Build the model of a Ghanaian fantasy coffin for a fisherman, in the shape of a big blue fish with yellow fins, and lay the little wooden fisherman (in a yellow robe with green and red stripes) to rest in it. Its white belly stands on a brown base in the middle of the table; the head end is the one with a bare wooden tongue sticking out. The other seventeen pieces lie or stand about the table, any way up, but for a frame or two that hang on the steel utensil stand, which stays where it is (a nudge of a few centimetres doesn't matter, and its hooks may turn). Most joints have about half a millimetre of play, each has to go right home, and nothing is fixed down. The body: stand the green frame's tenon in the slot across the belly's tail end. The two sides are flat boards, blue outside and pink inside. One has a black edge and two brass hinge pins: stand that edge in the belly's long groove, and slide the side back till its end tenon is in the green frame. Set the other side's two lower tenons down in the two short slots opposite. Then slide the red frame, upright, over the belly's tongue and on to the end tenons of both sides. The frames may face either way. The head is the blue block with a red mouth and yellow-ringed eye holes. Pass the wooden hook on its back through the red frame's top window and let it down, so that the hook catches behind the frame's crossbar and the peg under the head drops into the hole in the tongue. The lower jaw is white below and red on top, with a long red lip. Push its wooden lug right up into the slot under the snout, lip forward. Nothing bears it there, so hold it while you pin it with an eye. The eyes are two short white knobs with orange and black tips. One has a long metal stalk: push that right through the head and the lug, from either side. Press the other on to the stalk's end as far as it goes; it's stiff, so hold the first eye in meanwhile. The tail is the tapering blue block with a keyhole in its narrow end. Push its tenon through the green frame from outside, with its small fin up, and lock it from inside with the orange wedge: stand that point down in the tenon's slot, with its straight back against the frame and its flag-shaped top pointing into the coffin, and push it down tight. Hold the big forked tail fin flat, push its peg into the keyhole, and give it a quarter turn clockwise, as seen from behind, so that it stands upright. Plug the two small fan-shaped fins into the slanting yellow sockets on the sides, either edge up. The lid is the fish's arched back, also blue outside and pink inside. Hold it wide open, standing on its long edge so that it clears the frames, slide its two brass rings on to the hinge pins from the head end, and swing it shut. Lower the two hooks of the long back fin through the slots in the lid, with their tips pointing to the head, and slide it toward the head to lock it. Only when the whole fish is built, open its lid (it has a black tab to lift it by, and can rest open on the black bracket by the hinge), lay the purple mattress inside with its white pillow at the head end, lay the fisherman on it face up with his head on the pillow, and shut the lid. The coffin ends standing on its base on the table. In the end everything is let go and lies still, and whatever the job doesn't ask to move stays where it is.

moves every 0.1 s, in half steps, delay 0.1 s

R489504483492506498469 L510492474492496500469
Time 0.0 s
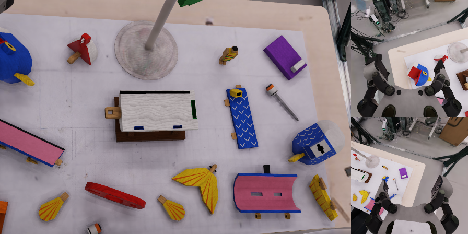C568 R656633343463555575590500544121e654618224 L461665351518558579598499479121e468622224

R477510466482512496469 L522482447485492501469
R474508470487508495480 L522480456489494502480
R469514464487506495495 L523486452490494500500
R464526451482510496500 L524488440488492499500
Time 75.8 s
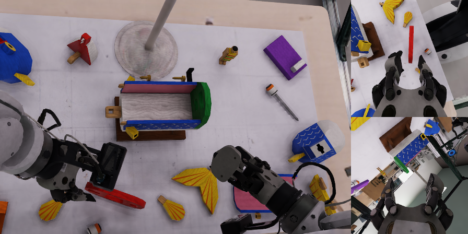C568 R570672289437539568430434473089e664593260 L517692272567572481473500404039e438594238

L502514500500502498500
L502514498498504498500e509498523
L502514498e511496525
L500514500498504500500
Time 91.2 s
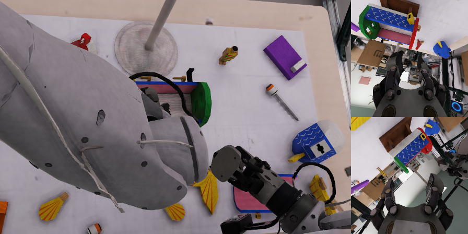C568 R570672289437539568430434473089e664593260 L526660301506588547406521472033e464552278

L492494508477482476500
L494494511477482476500
L492496510477482474500
L492498510477480474500
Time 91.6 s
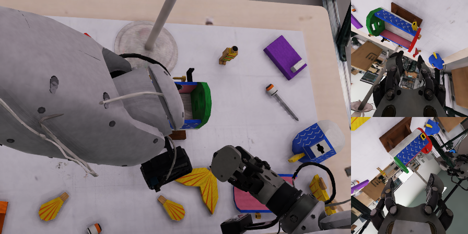C568 R570672289437539568430434473089e664593260 L525660301518594530415530457033e455550273

L490500510478482477500
L492500510479482475500
L490502508477480474500
L488504508477480474500
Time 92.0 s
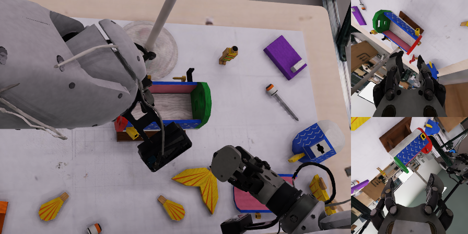C568 R570672289437539568430434473089e664593260 L524660302532593517428536441033e448550268

L490506510477482474500
L488506510477482474500
L488506510479480475500
L488508510479478475500
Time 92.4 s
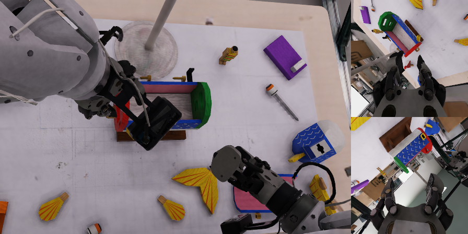C568 R570672289437539568430434473089e664593260 L522660302548587506443537427033e443553265

L488508508477480474500
L488510510479480473500
L488510510479480473500
L486512507479478475500
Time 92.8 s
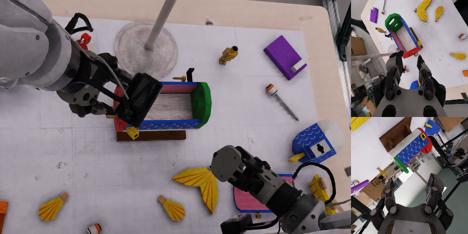C568 R570672289437539568430434473089e664593260 L521661303562578501458534416033e441558262

L486512509481478475500
L486514507481478475500
L484516509479478475500
L484514509481476473500
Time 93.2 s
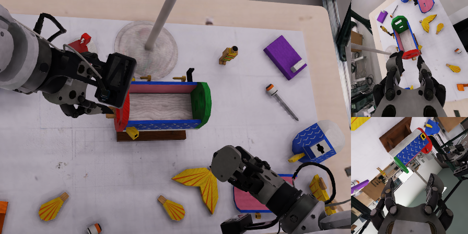C568 R570672289437539568430434473089e664593260 L519663305578563501480526406033e440565260

L486516509481476475500
L486516507481476475500
L486516507483476476500
L487518505483476476500
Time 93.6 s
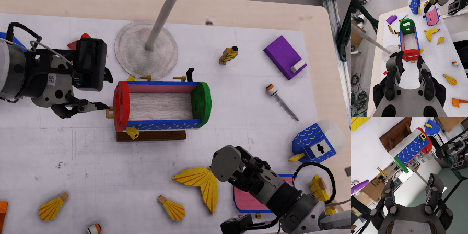C568 R570672289437539568430434473089e664593260 L517665307588548508501515401033e440572258

L487518505483476476500
L485518505483474476500
L485520505483474476500
L485520505482472478500
